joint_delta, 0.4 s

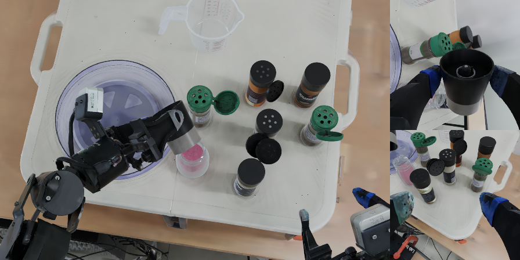R joints -58 64 5 109 41 6 20, 207 -201 188, 78 46 -43, 50 -86 -2, 71. L joints 11 -5 3 89 -62 -14 32, 302 34 154, 73 -61 -30, -8 -52 85, 53. Camera 58 -42 911, 29 5 -96, 16 -99 0

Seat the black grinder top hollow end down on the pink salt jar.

R545480469471479513502501 L532475586510651472312459
